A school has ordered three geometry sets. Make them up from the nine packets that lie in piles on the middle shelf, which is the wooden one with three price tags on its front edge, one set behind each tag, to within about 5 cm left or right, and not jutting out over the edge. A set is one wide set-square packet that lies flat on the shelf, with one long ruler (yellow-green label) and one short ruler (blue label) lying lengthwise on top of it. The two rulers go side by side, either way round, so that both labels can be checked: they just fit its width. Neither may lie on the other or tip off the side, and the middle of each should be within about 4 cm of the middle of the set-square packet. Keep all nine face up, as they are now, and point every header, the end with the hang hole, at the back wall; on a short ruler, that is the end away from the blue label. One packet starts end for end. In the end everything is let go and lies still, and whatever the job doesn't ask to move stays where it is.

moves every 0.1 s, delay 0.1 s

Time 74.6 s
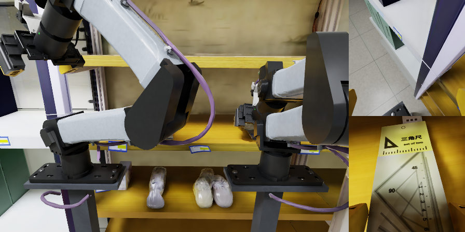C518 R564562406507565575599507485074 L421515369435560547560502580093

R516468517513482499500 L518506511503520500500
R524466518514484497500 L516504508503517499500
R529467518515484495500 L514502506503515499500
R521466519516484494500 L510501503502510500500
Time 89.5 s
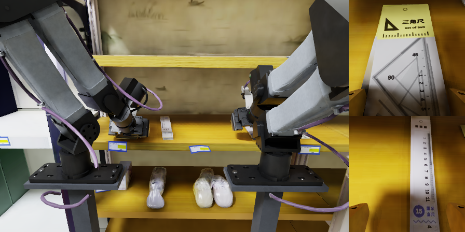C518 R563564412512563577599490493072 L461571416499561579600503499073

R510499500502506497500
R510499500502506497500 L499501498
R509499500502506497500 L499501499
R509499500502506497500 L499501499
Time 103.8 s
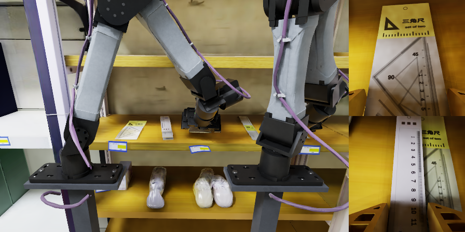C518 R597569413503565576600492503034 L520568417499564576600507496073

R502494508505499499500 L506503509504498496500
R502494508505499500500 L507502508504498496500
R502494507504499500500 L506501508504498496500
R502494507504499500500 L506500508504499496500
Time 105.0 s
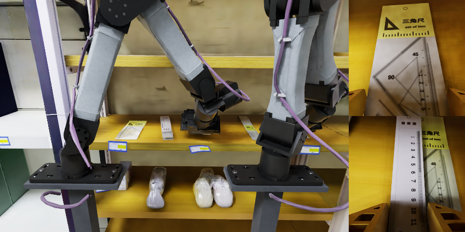C518 R597569413503565576600491503034 L519569417498565576600507496073

R501494506504499500500 L507499508504498496500
R501494506504499500500 L507499509504499496500
R501494506504499500500 L507499509504499496500
R501495505504499500500 L507499508504498496500
R501495505504499500500 L507500508504498496500
R500495505503499500500 L507500508504498496500
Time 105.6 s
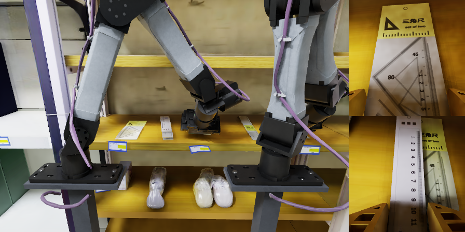C518 R598568414503564577600491503034 L520569417499565576600507496073

R500495504 L507500508504498496500
R500496504 L507500508504498496500
R500496504 L506500508504498496500
R500496504 L506499508504498496500
R500496504 L507500508504498496500
R500496503 L507500508504498496500
R500496503 L507500508504498496500
R501497502 L506500508504498496500
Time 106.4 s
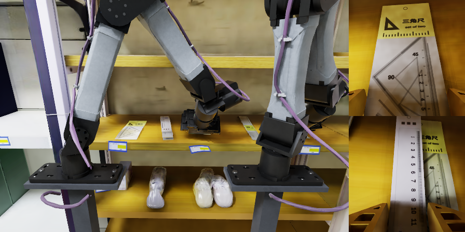C518 R598568414503563577600491503034 L520569417499565576600507496073

R501497502 L507500508504498496500
R501497502 L506498508504498496500
R501497502 L506497508504499496500
R501497502 L505497508504499497500
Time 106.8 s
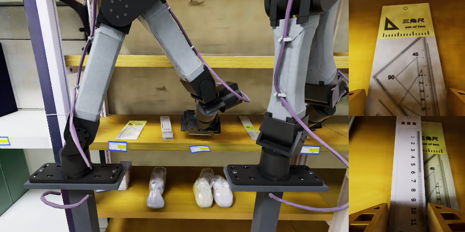C518 R598568414503563578600491503034 L520569417499565576600507496073

R501497502 L505497508504498497500
R501498502 L505498507504498497500
R501498502 L504498507504498497500
R501498501 L504498507504499497500
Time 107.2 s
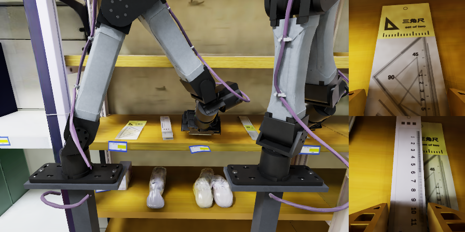C518 R598568415503563578600491503034 L520569417499565576600507496073

R501499501 L504497507504499497500
L504497507504498497500
L504497507504498497500
L504497507504498498500
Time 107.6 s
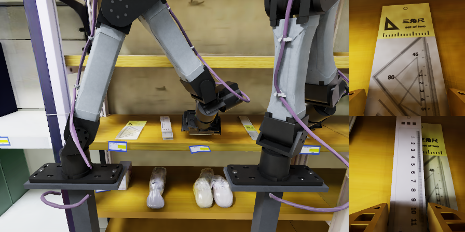C518 R598568415503562578600491503034 L520569417499564576600506496073

L504497507504499498500
L504497507503499498500
L503497507504498498500
L504497507504498498500
L504497507504498498500
L504497507504499498500
L504497507504499498500
L504497507504498498500
L504497507504498497500
L504497507504498497500
L504497507504499498500
R501501500 L504498507504499498500
R501503500 L504500507504498497500
R501504500 L504501507504498497500
R500505500 L504501507504498497500
R500503500500500499514 L503501507503499498517
R499502499500500499512 L503500506503499498517
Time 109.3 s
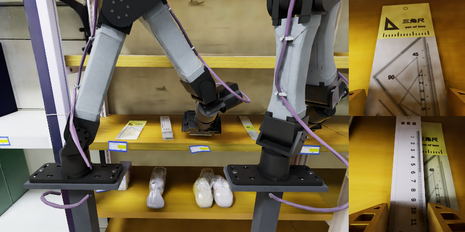C518 R598568415503562578600491504036 L521570417499564577600506496076

R499502498500500500507 L502500506503499498512
R498503498 L502500506503498498500
R498503498 L503500506503498498500
R498503497 L502500506503499498500
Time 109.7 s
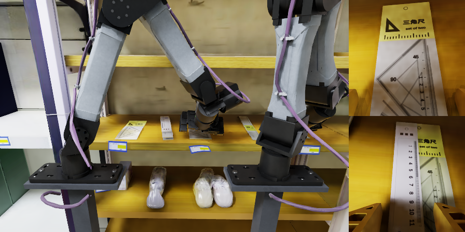C518 R598568416503561579599490504046 L521570417499564577600506496090

R497503497 L503500506503499498500
R497504497 L503500506503499498500
R500488494501499498500 L506482507504498496500
R503472491503498496500 L510465509505498494500
R490471482502499498500 L503464500505498495500
R477478475499499501500 L497464492506498495500
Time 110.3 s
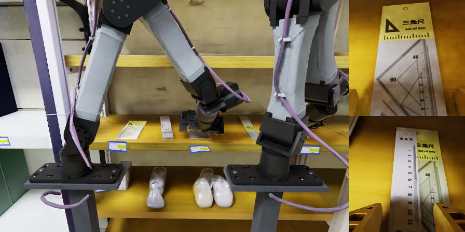C518 R599564415504559581599487504046 L521569417499564577600506496090

R461494468496499506500 L489469485506497497500
R449511470492503512506 L478475481505496500500
R442520474491507515506 L470478480505494504500
R443522480491510516500 L465477482505493504500
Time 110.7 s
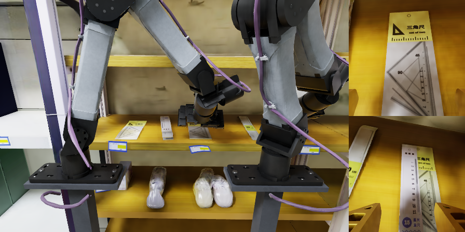C518 R592555411506555583599484504050 L518563413500564577600504497090

R450523487492513515505 L459478491505491506491
R460525492492516514505 L452483500505489509491
R471526494492517512500 L453486505505488510494
R487530494491518509500 L459490514506490509500
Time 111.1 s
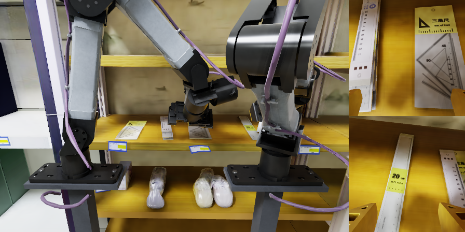C518 R572555412499555584600493506056 L508560408491564576599510502082

R501531494491518506500 L466490520506493507500
R508528495493516503500 L473490523507495505500
R509522498495513500500 L482488521507498503500
R509515499498510498500 L493489519506500501500
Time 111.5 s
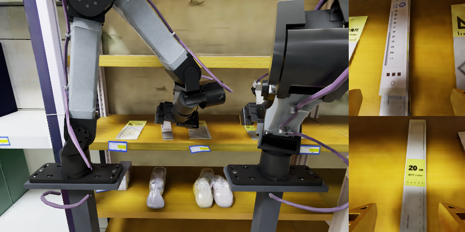C518 R567561412500560580600502498056 L497562412479563575597520510082

R509511499499508497500 L499490518506500499500
R510509498500507497500 L502491517506500497500
R509510498499506497500 L502493515505501497500
R508510497499506497500 L501495514504501497500
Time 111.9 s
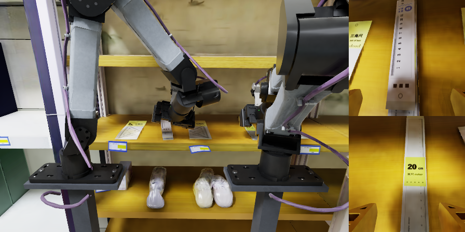C518 R567562413502561579600502495056 L495562416478563575597522510082

R507510496499505497500 L502496511504500498500
R507509495499505497500 L503498508503500499500
R508508495499505497500 L504497506503500498500
R508508495499505497500 L504497505503500498500
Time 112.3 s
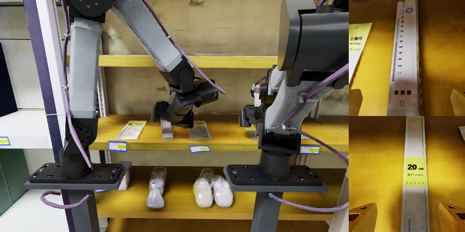C518 R566563413502561579600503495056 L494563417477563575597523510082

R508508495499505497500 L504497505503500498500
R508509495499505497500 L504497505503500498500
R508509494498505497500 L504497505503500498500
R508509494498505497500 L504497505503500498500
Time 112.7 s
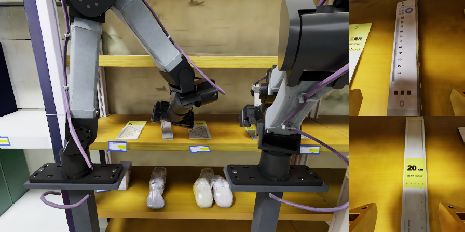C518 R567563413503560580600503495056 L494563417478562575597523510082

R508509494498505497500 L504497505503500498500
R508509494498505497500 L503497505503500499500
R508509494498505497500 L501498504
R508509494498505497500 L500498503
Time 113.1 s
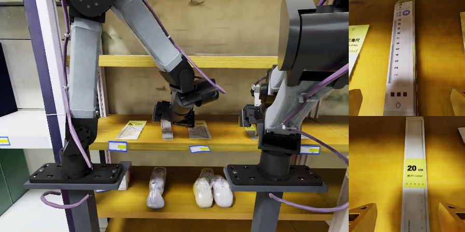C518 R567563413503560580600503495056 L495563418479562576597521509082

R508509494498505497500 L499499503
R506507495499504497500 L498499502
R505504497499503498500 L498499502
R503501499 L498499502
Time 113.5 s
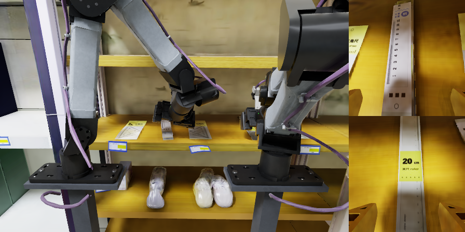C518 R568565412506562578600501492056 L495563418480562576597521509082

L498499502
L498499502
L498499502
L498499502
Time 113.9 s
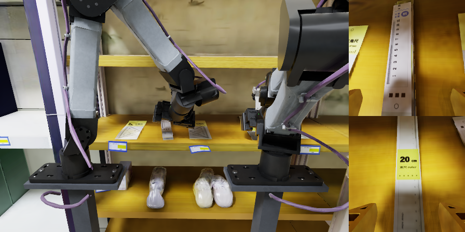C518 R568566412507563578600500491056 L495563418480562576597521509082

L498499502
L498499502
L498499502
hold
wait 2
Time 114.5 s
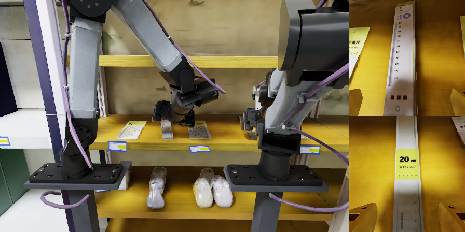C518 R568566412507563577600500490056 L495562419479561576597521510082

hold
R501505508501500500505
R502510516501500500505
R502512517
R502510515
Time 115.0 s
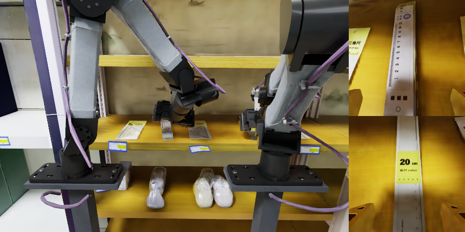C518 R568568413506565576600501491060 L495562419479561577597521510082

R503501514506500498500
R503501511505500498500
R503504507504500499500
R501508504
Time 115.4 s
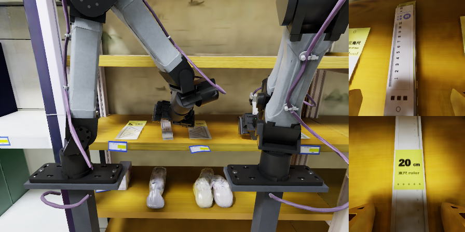C518 R569571417507564577600500491060 L495562419479561577597521510082

R500507501
R499507497
R499507494 L496506505501496499485
R499508494497500501500 L491511511503493499485
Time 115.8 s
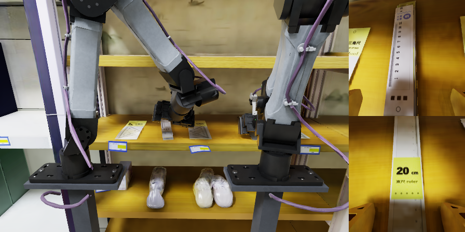C518 R569571419507560579600500491060 L495562419478561577597522510078

R498508494497500501500 L490515513502493501485
R498508494497500501500 L492514513502495501492
R499507494497500501478 L498511510501497499495
R499507494497500501478 L501509508
